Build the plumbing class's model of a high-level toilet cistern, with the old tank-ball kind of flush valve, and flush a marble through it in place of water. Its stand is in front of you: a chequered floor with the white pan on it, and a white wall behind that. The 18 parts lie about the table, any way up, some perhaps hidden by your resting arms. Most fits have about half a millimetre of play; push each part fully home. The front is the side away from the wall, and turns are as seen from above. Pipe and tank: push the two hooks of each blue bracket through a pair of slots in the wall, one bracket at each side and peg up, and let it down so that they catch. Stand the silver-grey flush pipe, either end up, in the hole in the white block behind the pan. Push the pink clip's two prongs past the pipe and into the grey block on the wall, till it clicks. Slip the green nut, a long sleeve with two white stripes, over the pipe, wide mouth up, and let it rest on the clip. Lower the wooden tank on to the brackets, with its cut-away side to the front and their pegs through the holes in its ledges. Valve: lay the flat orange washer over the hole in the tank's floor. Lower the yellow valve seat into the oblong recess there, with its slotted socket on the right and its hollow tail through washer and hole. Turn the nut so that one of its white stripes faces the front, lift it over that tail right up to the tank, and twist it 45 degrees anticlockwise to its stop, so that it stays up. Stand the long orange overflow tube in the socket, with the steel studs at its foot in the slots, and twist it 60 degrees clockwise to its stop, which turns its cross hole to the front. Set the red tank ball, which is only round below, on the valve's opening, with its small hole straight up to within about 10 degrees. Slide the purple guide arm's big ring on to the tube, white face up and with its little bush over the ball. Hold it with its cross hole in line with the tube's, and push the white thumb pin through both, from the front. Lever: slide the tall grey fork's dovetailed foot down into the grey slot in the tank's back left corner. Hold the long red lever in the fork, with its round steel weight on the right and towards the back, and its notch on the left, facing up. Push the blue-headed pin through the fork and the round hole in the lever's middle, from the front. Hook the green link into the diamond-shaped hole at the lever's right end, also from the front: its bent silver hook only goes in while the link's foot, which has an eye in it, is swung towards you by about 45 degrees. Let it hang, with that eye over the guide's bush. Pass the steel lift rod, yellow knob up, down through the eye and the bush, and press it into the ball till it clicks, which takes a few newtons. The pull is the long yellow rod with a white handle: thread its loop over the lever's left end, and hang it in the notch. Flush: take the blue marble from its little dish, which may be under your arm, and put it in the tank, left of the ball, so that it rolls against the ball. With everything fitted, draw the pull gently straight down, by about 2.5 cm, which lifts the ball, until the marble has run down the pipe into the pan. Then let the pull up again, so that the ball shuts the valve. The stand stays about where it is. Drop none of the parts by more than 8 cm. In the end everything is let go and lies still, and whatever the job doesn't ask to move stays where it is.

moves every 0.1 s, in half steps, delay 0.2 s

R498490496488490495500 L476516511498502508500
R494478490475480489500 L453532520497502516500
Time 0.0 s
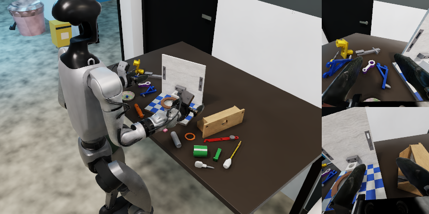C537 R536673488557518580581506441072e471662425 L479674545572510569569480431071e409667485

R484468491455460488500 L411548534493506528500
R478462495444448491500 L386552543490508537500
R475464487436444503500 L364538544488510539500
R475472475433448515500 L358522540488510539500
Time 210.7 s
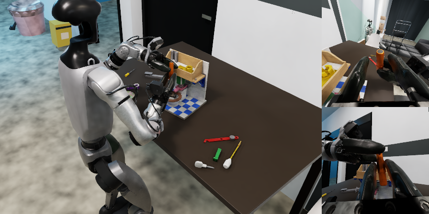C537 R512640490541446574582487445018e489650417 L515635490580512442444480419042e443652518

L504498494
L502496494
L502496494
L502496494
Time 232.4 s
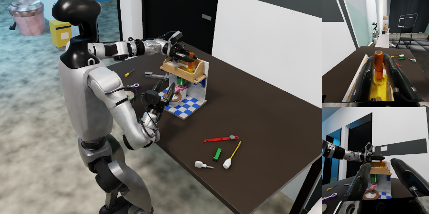C537 R508645483541447574583487445047e485651413 L537637515583508444444502417016e460628517

R494492584461488468493 L496522500500500506522
R495500604446484464500
R507520604433484471500 L490492508
R516540595425486479500 L481490517
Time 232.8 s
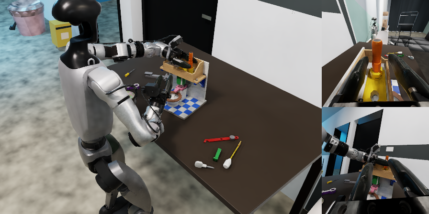C537 R507643494528452584582466454035e490648416 L536643514581514444444497417044e459629518

R525562569422488492500 L473490515e460520538
R528574551420488502500 L472492511
R529584523421488516500 L471490517
R526584507423488523500 L469490529
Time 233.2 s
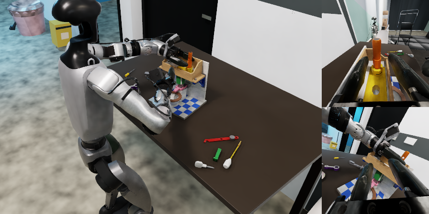C537 R509649509513490599579441484035e500639421 L532642517581515443443499418044e454632523

R519584487429490533500 L467478523498500496500
R515580475432490541500e513480517 L465472524500504494500
R506572464438492549500 L435460523510514492500
R502558462444494555500 L409446520518522489500
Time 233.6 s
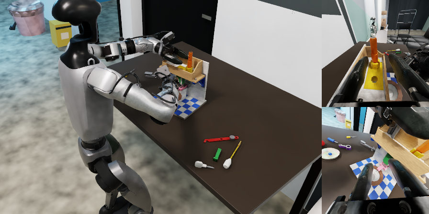C537 R511664510501537593587453517035e504632424 L527641520581515443442500419044e448633528

R493538468456494552500 L376454514536528494500
R489530472466496548500 L363470490548536500500
R490526494481500529500 L363504480562538509500
R495520518493502512500 L371532480571536515500
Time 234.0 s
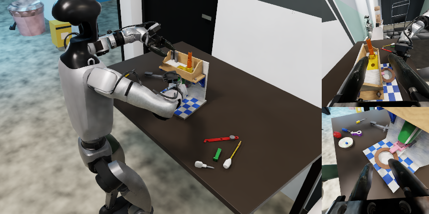C537 R510675503480563575594491532035e505630427 L509635526574524437433514427044e435629535

R501508522 L385558489577528521500
R509498512 L396574499577522525500
R512492505 L411582514579516524500
R510490506 L421584528581510522500
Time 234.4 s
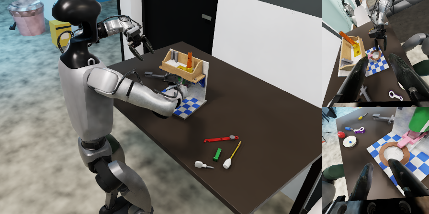C537 R507680504474565571595502532035e505632431 L486641524556559442418532452044e418623537

R510490506 L432584541585508518500
R508490508 L438582547585506516500
R506492506 L438580551585506516500
R504494504 L434574553583506518500
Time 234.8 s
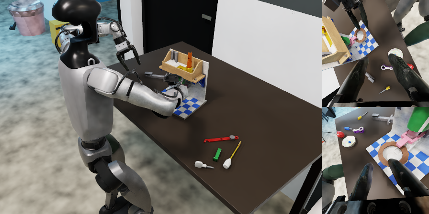C537 R508679504475565571595502532035e505632431 L471656529542588476410536476044e407617535

R504494504 L434564549575508521500
R502496502 L436552545567508521500
L446538536559508515500
L453530530553510512500
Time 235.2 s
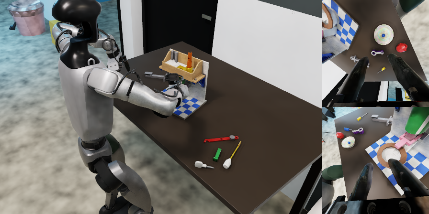C537 R509679505475565572595501532035e506632431 L459670536529594517405530497044e402614532

L461522524546512508500
L465520518542516506500
L468518507538520506500
L470518499536524508500
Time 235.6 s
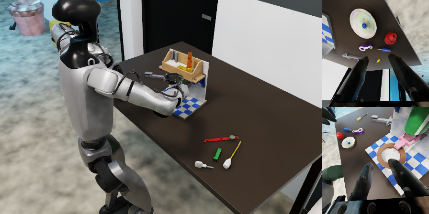C537 R509678505475565572595501532035e506632432 L449676541523588542403520511044e400616532

L469520489533528511500
L467522481531532513500
L469522475523534513500
L471522473519534513500
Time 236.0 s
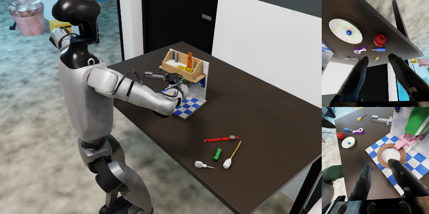C537 R509678505475565572595501532035e506632432 L443680539524580555405509529044e399620531

L475520473513530513500
L477518471507526512500
L483512481504516508500
L489508488500508506500
